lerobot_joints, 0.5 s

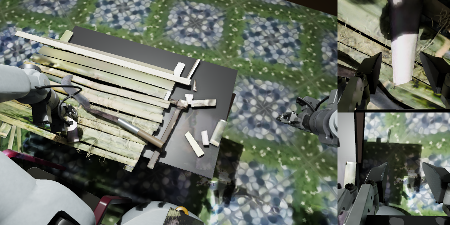R joints 42 35 -88 99 142 -36 35, 549 -211 117, 32 22 -92, 8 -98 -20, 46. L joints 87 42 5 -107 23 -28 7, 263 525 45, 1 0 -100, -58 82 -1, 51. Camera 109 46 914, 36 15 -92, 39 -92 0
{"right_j1.pos": 42.3, "right_j2.pos": 34.7, "right_j3.pos": -88.4, "right_j4.pos": 98.5, "right_j5.pos": 141.6, "right_j6.pos": -35.6, "right_j7.pos": 34.7, "right_grip.pos": 47, "left_j1.pos": 87.3, "left_j2.pos": 42.4, "left_j3.pos": 4.7, "left_j4.pos": -107.4, "left_j5.pos": 22.9, "left_j6.pos": -27.5, "left_j7.pos": 7.0, "left_grip.pos": 52}

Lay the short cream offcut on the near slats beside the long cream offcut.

{"right_j1.pos": 42.3, "right_j2.pos": 34.7, "right_j3.pos": -88.4, "right_j4.pos": 98.5, "right_j5.pos": 141.6, "right_j6.pos": -35.6, "right_j7.pos": 34.7, "right_grip.pos": 47, "left_j1.pos": 90.6, "left_j2.pos": 51.3, "left_j3.pos": -10.0, "left_j4.pos": -117.8, "left_j5.pos": 6.8, "left_j6.pos": -22.2, "left_j7.pos": 17.1, "left_grip.pos": 52}
